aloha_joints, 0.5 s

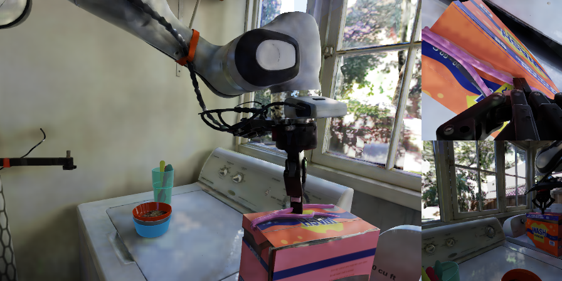R joints -21 19 5 -91 -8 117 46, 653 -219 232, 7 -11 -99, 87 50 0, 0. Camera 258 -485 422, 56 81 -16, 83 -56 7
[-0.368, 0.337, 0.084, -1.595, -0.137, 2.044, 0.805, 0.00]

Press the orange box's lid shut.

[-0.368, 0.337, 0.083, -1.598, -0.138, 2.057, 0.806, 0.00]
